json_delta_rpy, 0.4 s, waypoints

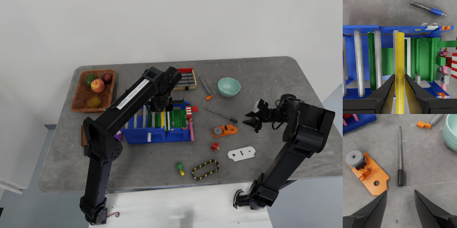R 356 -368 61, 39 56 -73, 81 -58 -1, 41. L 359 30 180, 24 0 -97, -4 -100 -1, 13. Camera -134 23 865, 57 -4 -82, -8 -100 -1

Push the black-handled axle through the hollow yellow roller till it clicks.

{"right": {"position": {"x": 0.1, "y": 0.1, "z": 0.6}, "grip": 0.46}, "left": {"position": {"x": 8.8, "y": -7.9, "z": -10.9}, "rotation": {"roll": -0.5, "pitch": -0.6, "yaw": 1.0}, "grip": 0.00}}
